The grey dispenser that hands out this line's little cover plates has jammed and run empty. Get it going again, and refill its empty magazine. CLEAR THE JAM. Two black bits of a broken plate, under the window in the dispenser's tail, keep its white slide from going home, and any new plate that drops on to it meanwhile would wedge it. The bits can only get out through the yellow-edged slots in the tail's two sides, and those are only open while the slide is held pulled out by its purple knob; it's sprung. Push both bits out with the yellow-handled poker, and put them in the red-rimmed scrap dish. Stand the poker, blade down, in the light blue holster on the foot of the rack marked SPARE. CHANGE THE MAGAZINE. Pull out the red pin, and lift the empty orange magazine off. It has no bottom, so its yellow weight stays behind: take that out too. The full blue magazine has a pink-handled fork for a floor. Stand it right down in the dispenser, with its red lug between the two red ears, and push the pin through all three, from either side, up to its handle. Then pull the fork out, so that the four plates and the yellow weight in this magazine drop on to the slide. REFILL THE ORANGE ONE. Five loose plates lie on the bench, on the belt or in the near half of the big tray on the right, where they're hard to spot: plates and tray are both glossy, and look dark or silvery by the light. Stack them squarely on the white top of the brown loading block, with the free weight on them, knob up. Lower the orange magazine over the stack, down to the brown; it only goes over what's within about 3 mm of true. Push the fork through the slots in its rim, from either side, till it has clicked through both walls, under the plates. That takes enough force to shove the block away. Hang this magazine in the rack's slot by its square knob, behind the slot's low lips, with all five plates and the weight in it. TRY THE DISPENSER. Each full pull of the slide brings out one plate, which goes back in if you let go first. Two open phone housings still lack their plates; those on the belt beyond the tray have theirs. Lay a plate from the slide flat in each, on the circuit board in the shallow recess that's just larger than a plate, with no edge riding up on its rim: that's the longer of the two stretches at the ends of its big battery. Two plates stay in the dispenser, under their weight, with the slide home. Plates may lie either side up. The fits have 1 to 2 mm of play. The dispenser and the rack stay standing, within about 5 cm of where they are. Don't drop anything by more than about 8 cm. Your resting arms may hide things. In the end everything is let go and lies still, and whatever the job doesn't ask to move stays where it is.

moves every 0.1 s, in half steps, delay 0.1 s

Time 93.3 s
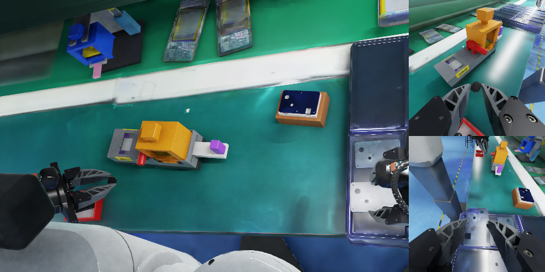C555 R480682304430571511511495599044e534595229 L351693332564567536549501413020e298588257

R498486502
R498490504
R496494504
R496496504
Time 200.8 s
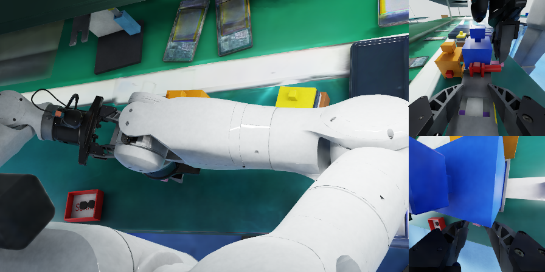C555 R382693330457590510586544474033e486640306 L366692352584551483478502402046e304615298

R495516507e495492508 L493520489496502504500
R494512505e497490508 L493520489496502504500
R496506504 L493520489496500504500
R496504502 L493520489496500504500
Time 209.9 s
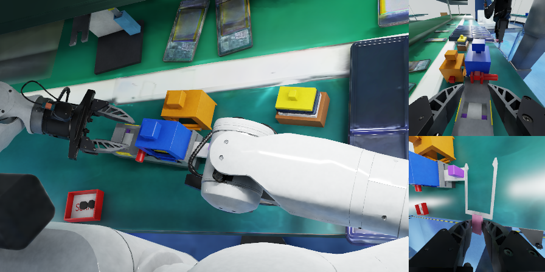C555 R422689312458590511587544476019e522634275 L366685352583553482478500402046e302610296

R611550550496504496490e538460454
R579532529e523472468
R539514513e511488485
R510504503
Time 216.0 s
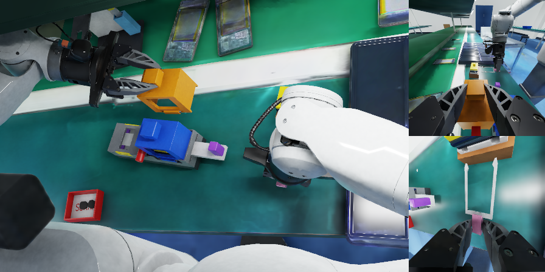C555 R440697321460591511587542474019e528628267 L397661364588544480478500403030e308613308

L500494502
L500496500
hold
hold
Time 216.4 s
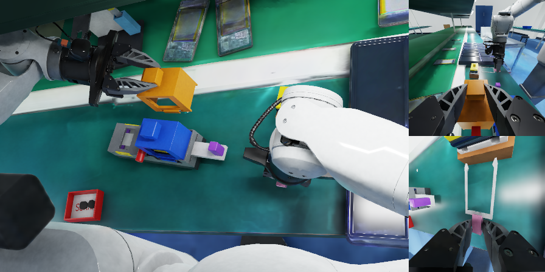C555 R440697321460591511587542474019e528628267 L397661365588544480478500403030e308613308

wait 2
L528500500e509506509
L596502498498502498490e531526535
L677500486496508496490e564546565
L728492464496512496490e589556578
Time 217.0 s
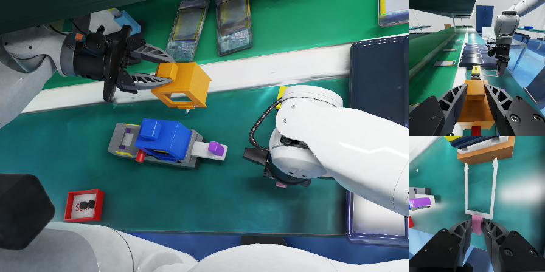C555 R440697321460591511587542474019e528628267 L410661365588543480478499403030e312616312

L730482446500512498490e601552573
L693476439504510500490e591540558
L622480453506506499490e563522535
L550490478e527508514
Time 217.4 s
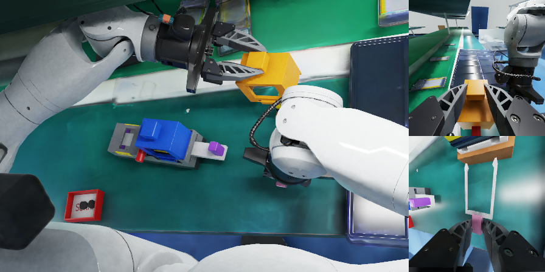C555 R440697321460591511587542474019e528628267 L453657355587542474471501404030e330625325

L510500497
hold
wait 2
L500510502
L500516502
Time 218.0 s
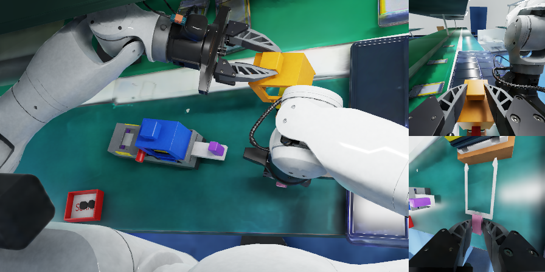C555 R440697321460591511587542474019e528628267 L454657354587543474471501404030e332626326

L500518500
L500516498
L500516498
L500514500
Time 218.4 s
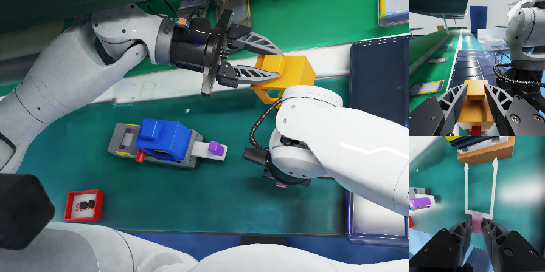C555 R440697321460591511587542474019e528628267 L454660354587543474471501404030e332626326

L500514500
L502512500
L502512498
L500510498
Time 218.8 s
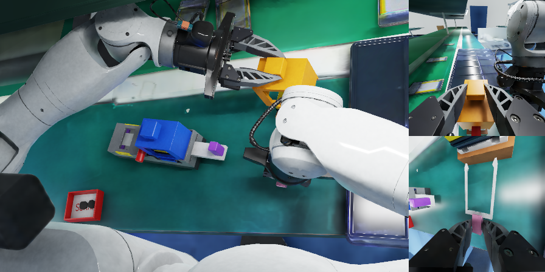C555 R440697321460591511587542474019e528628267 L455663354587543474471501404030e333627326

L500510500
L500510500
L500512500
L500512498
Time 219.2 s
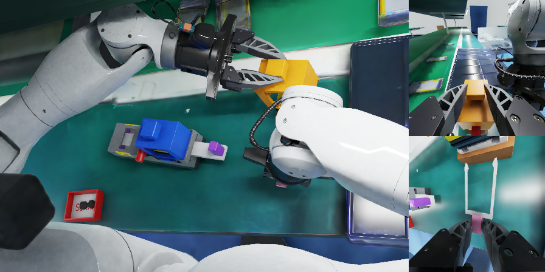C555 R440697321460591511587542474019e528628267 L454664354587543474471501404030e333628326

L500512498
L502512498
L502512500
L500508500
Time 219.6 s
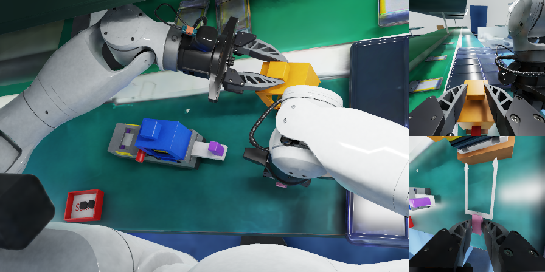C555 R440697321460591511587542474019e528628267 L455666354587543474471501404030e333628326

L500504500
hold
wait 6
L498504500
L498508500498500500490
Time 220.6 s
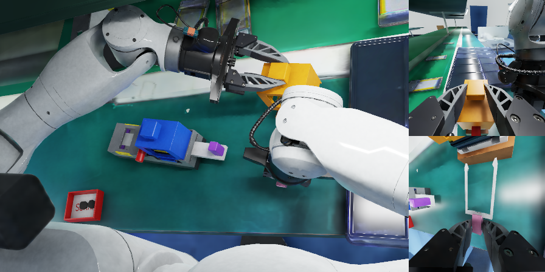C555 R440697321460591511587542474019e528628267 L455667354587543474471501404030e334629325

L498512500
L500514500
L500510498
L500510498
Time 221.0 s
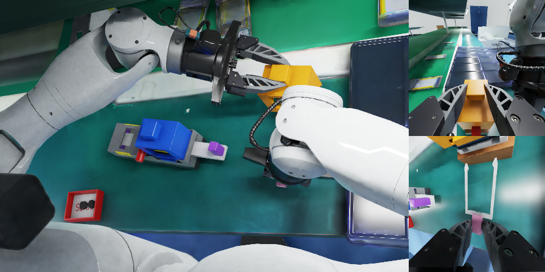C555 R440697321460591511587542474019e528628267 L454669354587543474471500404030e334629325

L500510500
L500510500
L500510500
L500510500
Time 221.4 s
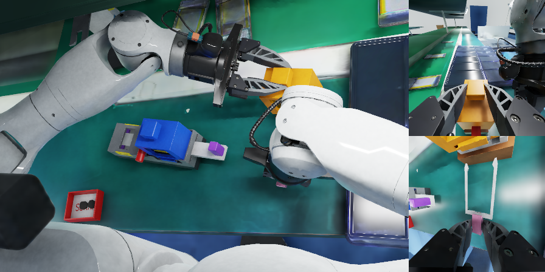C555 R440697321460591511587542474019e528628267 L454671354587543474471500404030e334630325

L500510500
L500506502
L500508502
L500510500
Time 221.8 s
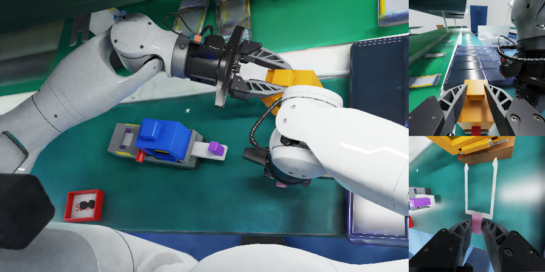C555 R440697321460591511587542474019e528628267 L454672354587543474471500404030e335630325

L500510498
L500506500
L500508500
L500510500
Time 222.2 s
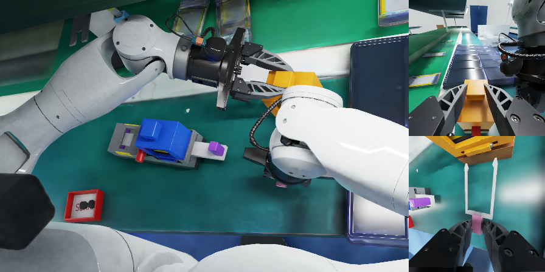C555 R440697321460591511587542474019e528628267 L454674354587543474471500404030e335631325

L498508500
L498510498
L498512498
L498512498
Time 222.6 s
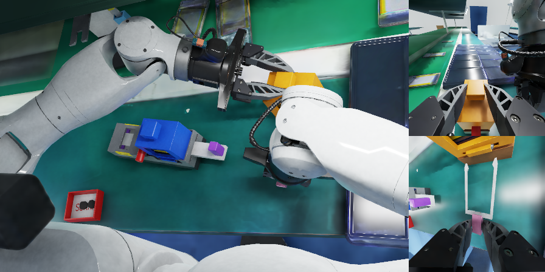C555 R440697321460591511587542474019e528628267 L454675354587542474471501404030e335631325

L498512500
L498508498
L496506498
L496506498
L496506498
L498506498
L498506498
L498506498
L498506500
L498506500
L498506498
L498506498
L498506500
L498506500
L498506498
R500500504 L496508498
R501500508500498502490 L496512496
R501500510498498504490 L494516497
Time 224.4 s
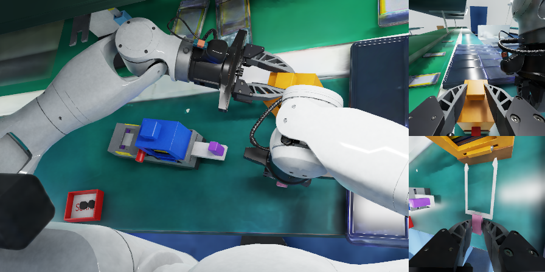C555 R441698321459591510587542474019e528628267 L454675354587542474471501404030e335631325

R501500512 L493518495
R501500510 L494518497
R499498510 L492520497
R501498510 L492522495
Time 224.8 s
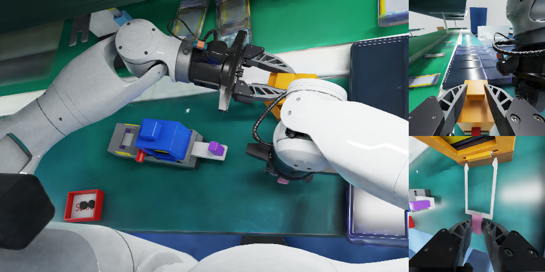C555 R441698322458590509587543474019e528628267 L454675354587541474471502404030e335632324

R501498512 L492524495
R501498510 L492524495
R501498512 L492524495499498506490
R503498512 L490524495499498506490
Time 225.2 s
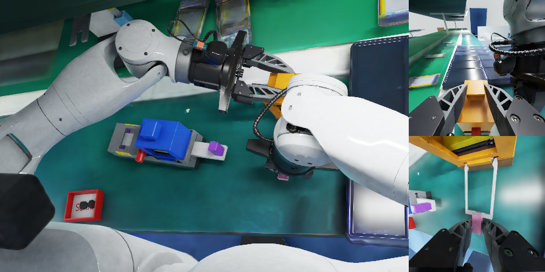C555 R441698324458590509587543474019e528628268 L454675354588541474471502404030e335632324

R503498512 L492524495499500506490
R503498512 L492524497499500506490
R503498514 L492524497499500506490
R503498514 L492524495499500506490
